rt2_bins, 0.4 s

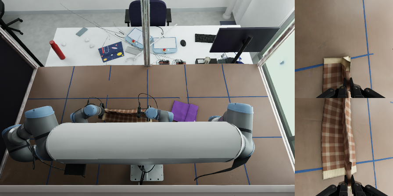R 382 -10 136, 36 9 -93, 93 -9 35, 12. L 414 374 134, 36 -5 -93, 92 -14 37, 11. Camera -163 -26 1544, 44 1 -90, -1 -100 -2

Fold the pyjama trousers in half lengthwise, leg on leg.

0 120 128 102 133 115 126 254 123 129 101 126 115 128 255
